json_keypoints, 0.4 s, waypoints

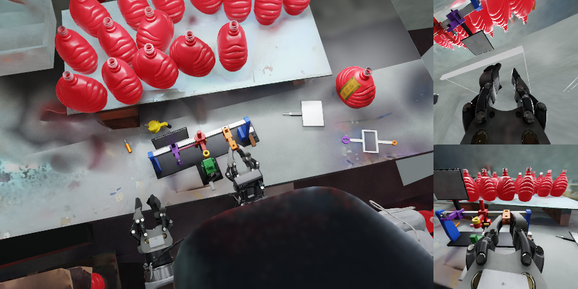R 430 -86 148, 97 11 22, 11 -99 -1, 16. L 334 162 235, 99 0 14, -5 94 35, 20. Camera 163 35 1042, 31 -8 -95, -26 -97 0
{"right": {"points": [313.7, -98.6, 121.2, 428.0, -67.7, 147.9, 432.1, -103.6, 147.7]}, "left": {"points": [215.0, 161.8, 218.4, 332.9, 181.0, 241.8, 334.9, 143.2, 227.8]}}

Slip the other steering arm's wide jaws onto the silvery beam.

{"right": {"points": [321.7, -99.2, 121.3, 436.9, -76.0, 147.8, 439.2, -95.9, 147.8]}, "left": {"points": [215.0, 161.7, 218.3, 332.9, 181.3, 241.7, 334.9, 143.0, 227.6]}}
